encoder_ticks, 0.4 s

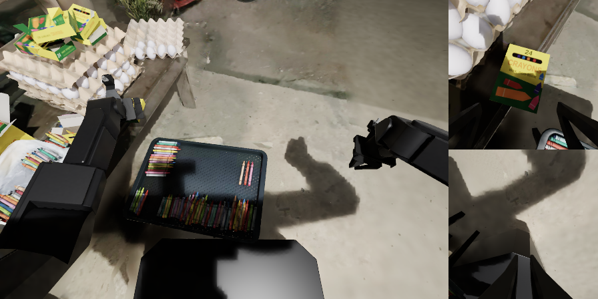R joints -32 52 57 -85 -81 -45 64, 487 -375 52, -4 6 -100, -36 -93 -4, 14. L joints 25 -19 -8 63 21 13 -48, 675 363 61, 61 16 -78, 25 -97 0, 88. Torso joints 194. Base. Camera 219 24 596, 50 0 -86, 1 -100 1
1689,2638,2692,1082,1121,1538,2777,14,2331,1836,1959,2764,2285,2190,1505,88,194,0,0,2048

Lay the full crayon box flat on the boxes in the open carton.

1689,2638,2692,1082,1121,1538,2777,13,2364,1841,1959,2668,2291,2159,1559,88,194,0,0,2048
